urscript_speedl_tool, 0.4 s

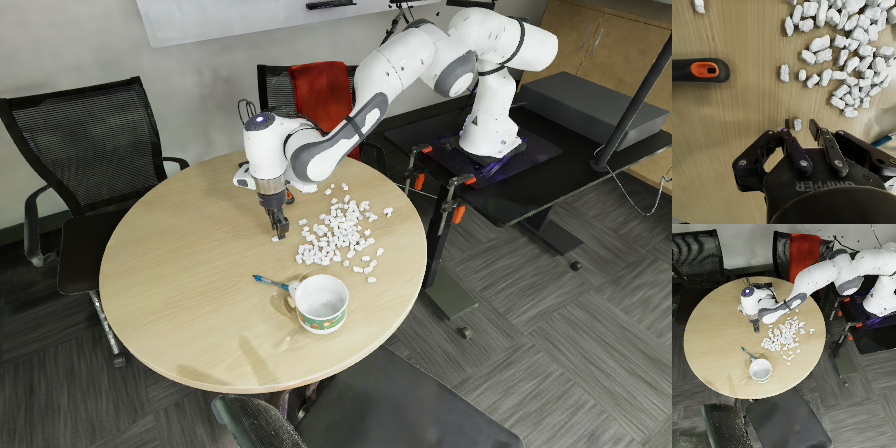R -157 742 743, 2 100 2, 48 1 -88, 39. Camera 776, 1 69 72, 100 -1 0

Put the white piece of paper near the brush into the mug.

speedl(in_tool([-0.001, 0.001, 0.016, 0.00, 0.00, 0.00]), a=5)
rq_move(141)
